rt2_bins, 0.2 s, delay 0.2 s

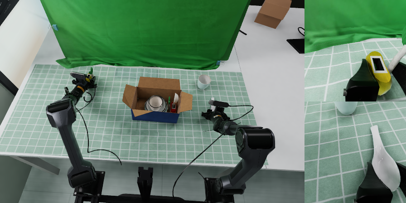R 392 -306 20, 70 -10 -71, -14 -99 -1, 37. L 578 426 28, 93 -14 -33, -15 -99 -1, 47. Camera -121 29 938, 52 1 -85, 6 -100 3

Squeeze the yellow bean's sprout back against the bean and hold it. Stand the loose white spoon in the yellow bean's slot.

0 128 128 128 128 128 128 176 129 128 129 128 128 129 177
